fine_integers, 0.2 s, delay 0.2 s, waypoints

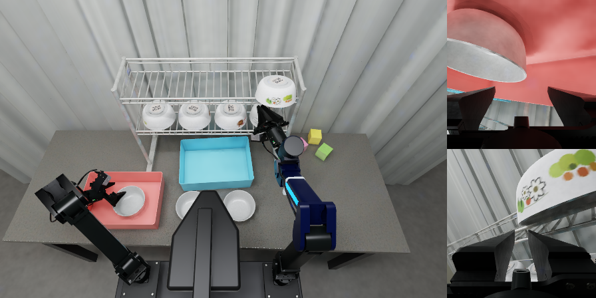R 478 -169 484, 84 44 31, 54 -73 -43, 19. L 349 437 90, 57 -55 -61, 59 79 -17, 83. Camera -119 -47 1142, 55 1 -84, 1 -100 -1
47782,-16886,48404,-15066,-145,-18482,1873,34944,43690,9023,6262,21966,-5352,8316

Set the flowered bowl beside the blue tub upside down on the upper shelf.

45455,-18768,48627,-15317,1148,-17609,1950,34980,43727,8996,6238,21979,-5354,8339
